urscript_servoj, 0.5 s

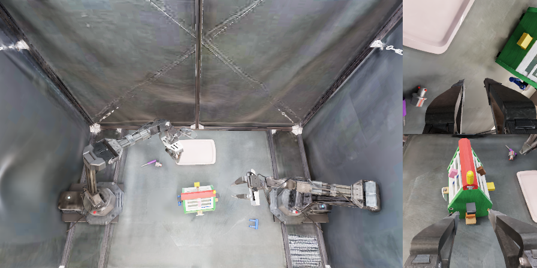R joints -14 -42 64 64 16 -71, 26 -160 194, -3 88 -48, 100 3 -2, 37. L joints 44 22 1 -29 79 11, 199 107 107, -47 -22 -86, -64 -59 50, 25. Camera -208 8 1243, 44 -2 -90, 0 -100 3
servoj([-0.2488, -0.7358, 1.1144, 1.1239, 0.2873, -1.2344]) # right
rq_move(101) # right
servoj([0.7756, 0.3775, 0.0207, -0.5130, 1.3782, 0.1983]) # left
rq_move(151) # left

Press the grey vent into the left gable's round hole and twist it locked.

rq_move(100) # right
servoj([0.8630, 0.2826, 0.1942, -0.3775, 1.3048, 0.6483]) # left
rq_move(150) # left
